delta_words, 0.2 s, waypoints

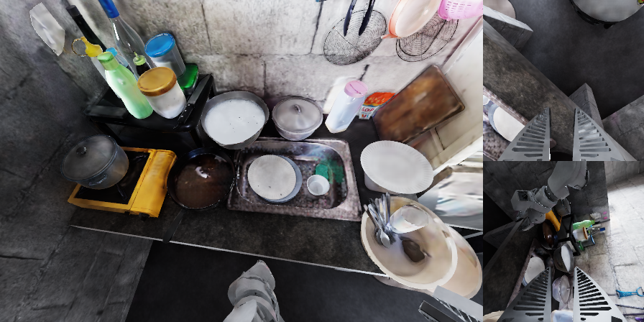R 254 366 -35, -62 36 70, -4 -90 43, 39. L -17 647 20, -3 95 30, -82 15 -56, 42. Base. Camera 764, -7 86 51, 100 8 0

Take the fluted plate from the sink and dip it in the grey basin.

R right 0 open 1 L right 0 open 1 B510502500
